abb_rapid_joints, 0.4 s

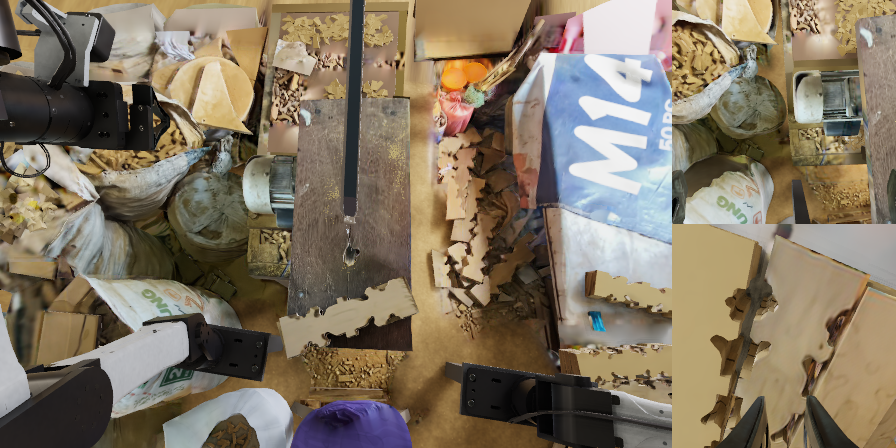R joints -87 155 78 -9 -2 -25, 24 -660 168, 4 -7 -100, -88 -47 0, 20. L joints 14 77 98 -84 5 10, 270 322 708, 46 3 -89, 4 -100 -1, 98. Camera 58 -2 1123, 26 11 -96, 14 -99 -7
T_ROB_R: MoveAbsJ [-87.4,154.8,77.8,-8.6,-2.3,-25.3], vmax, fine, tool0;
T_ROB_R: g_MoveTo 20.1;
T_ROB_L: MoveAbsJ [13.9,76.8,97.7,-84.3,4.8,10.3], vmax, fine, tool0;
T_ROB_L: g_MoveTo 98.2;

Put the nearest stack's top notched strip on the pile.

T_ROB_R: MoveAbsJ [-86.7,161.1,92.6,-19.2,-1.2,-16.9], vmax, fine, tool0;
T_ROB_R: g_MoveTo 19.7;
